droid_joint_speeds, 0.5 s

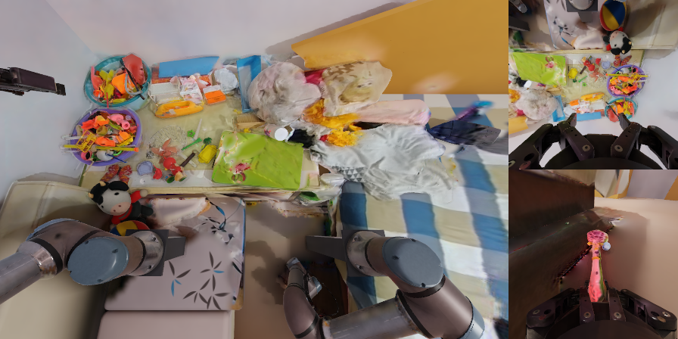R joints 216 38 70 -201 -45 95, -452 -345 28, -58 -38 -72, -55 84 0, 33. L joints 72 -126 112 -103 -80 -15, 378 484 1093, 48 2 -88, 0 100 3, 88. Camera 73 2 1429, 32 0 -95, 0 -100 0

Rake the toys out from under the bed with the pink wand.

[-0.10, -0.04, 0.15, 0.09, -0.01, -0.28, 0.89, 0.00, 0.00, 0.00, 0.00, 0.00, 0.00, 0.00]
